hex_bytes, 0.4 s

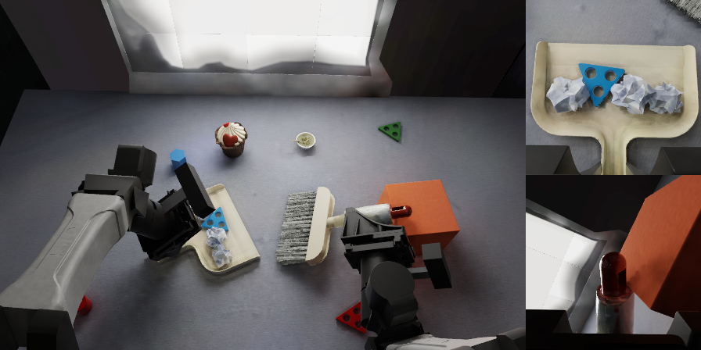R 155 693 349, 14 13 98, 43 88 -18, 31. L -172 755 322, 38 90 19, 45 0 -89, 22. Camera 771, 0 84 54, 100 0 0

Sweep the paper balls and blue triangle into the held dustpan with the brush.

8028057FF80881B808FFF8088048037F57FC7FAFFF
